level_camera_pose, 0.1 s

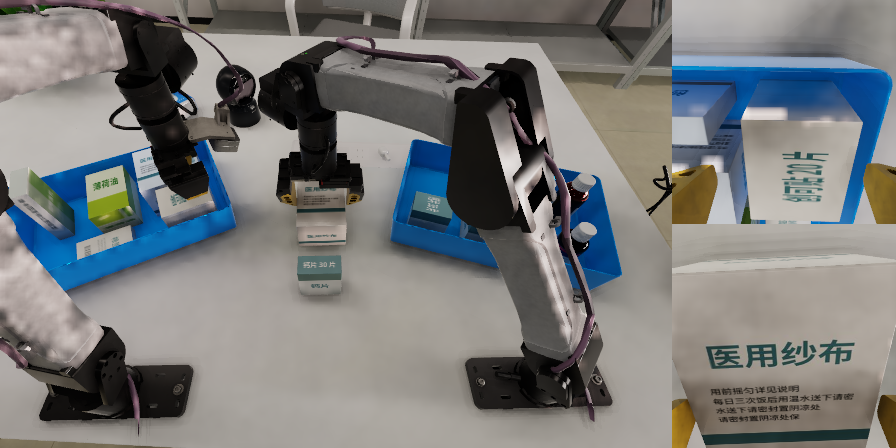R -23 464 386, 1 100 -2, 100 -1 2, 93. L -254 423 401, 1 100 1, 47 1 -88, 77. Camera 540, 1 82 58, 100 -1 0
R494616346501600498600499502093 L436606350501600501547501412077

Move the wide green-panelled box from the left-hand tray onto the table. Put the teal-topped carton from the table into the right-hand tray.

R494606345501600500600499502094 L431600350500600500562500421078
